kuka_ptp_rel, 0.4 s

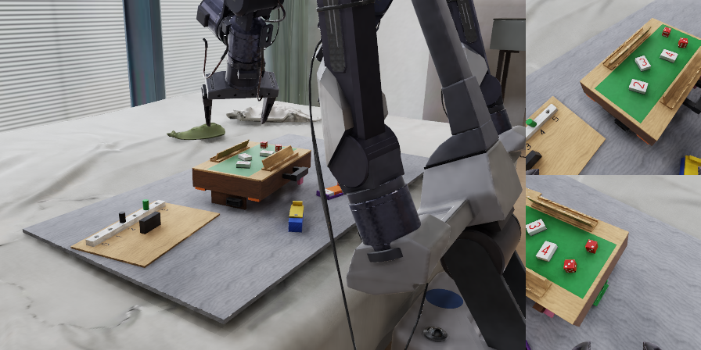R joints 31 85 -54 8 -9 -12, 331 -177 212, 38 26 -88, 56 -83 -1, 32. L joints -19 71 -43 8 -7 27, 294 219 239, 40 -37 -84, -68 -73 0, 95. Camera -256 941 436, 54 -78 -32, -82 -57 0

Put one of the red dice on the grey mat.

R: PTP_REL {A1 3.84, A2 14.03, A3 -17.97, A4 9.20, A5 -5.19, A6 8.09}
R: GRIP(31.1)
